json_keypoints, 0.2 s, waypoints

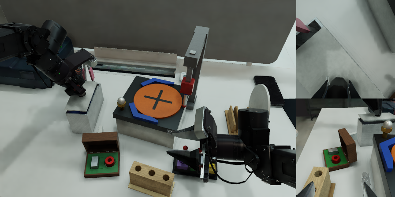R 306 -67 136, 3 98 -20, 100 -3 1, 49. L 444 239 130, 35 -24 -91, -57 -82 -1, 20. Camera -26 -71 606, 70 15 -70, 20 -98 0
{"right": {"points": [303.2, -184.8, 159.6, 271.8, -66.3, 135.6, 341.0, -68.2, 136.0]}, "left": {"points": [402.2, 266.9, 238.5, 432.1, 222.1, 129.5, 455.2, 255.0, 129.7]}}

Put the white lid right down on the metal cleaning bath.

{"right": {"points": [303.3, -184.8, 159.7, 271.6, -66.3, 135.6, 341.3, -68.2, 136.0]}, "left": {"points": [401.7, 267.3, 232.1, 437.6, 230.4, 123.3, 449.1, 246.8, 123.4]}}
